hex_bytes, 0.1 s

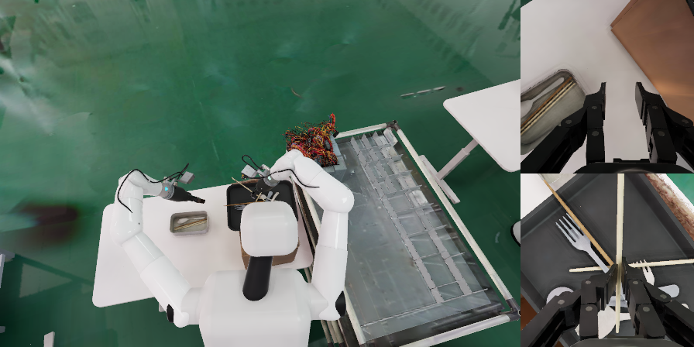R -48 1177 618, -35 92 19, 53 2 85, 4. L -319 1259 620, 40 88 25, 85 -26 -46, 29. Camera 1581, -1 85 52, 100 2 0

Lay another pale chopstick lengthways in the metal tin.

8337D38088258288B9FFF87289B7C87A983F761B23
